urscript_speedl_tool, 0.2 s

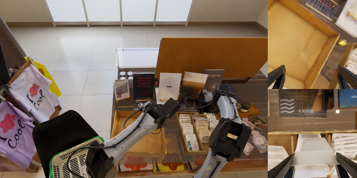R 454 758 504, -1 94 33, 100 0 2, 60. L 103 656 367, -2 88 47, 85 -24 48, 81. Camera 876, 1 74 67, 100 -2 0

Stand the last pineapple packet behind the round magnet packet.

speedl(in_tool([-0.013, -0.004, -0.003, 0.02, 0.01, 0.02]), a=5) # right
rq_move(115) # right
speedl(in_tool([0.000, 0.000, 0.000, 0.00, 0.00, 0.00]), a=5) # left
rq_move(42) # left
